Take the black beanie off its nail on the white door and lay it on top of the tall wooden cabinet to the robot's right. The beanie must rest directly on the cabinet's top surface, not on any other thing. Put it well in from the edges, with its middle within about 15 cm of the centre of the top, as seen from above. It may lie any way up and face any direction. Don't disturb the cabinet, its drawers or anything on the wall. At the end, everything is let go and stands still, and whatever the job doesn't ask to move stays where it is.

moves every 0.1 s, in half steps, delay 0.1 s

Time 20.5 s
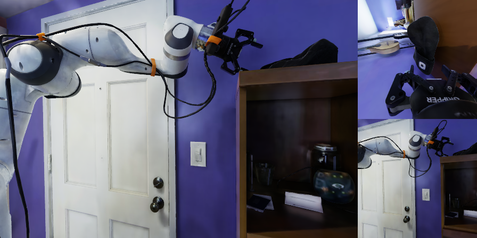C501 R570449393591541490462590519088e406467371

R488482484494502499500
R494486483494502497500
R494484483494502497500
R494478483494502497500
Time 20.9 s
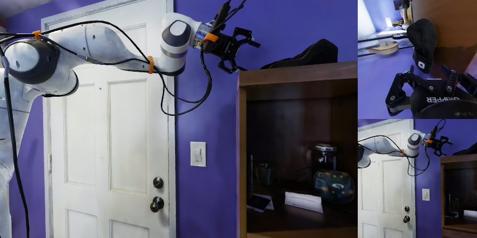C501 R569449393590542490460590519088e405466370

R494478485
R493482487
R497490490
R499496494
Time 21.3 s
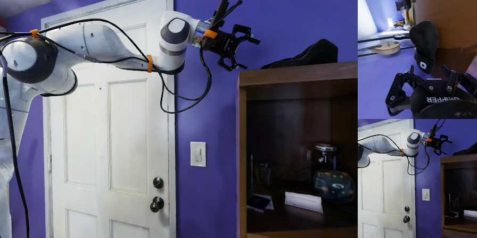C501 R568447391591541489461590518088e404466369

hold
hold
R502502504
R502502502
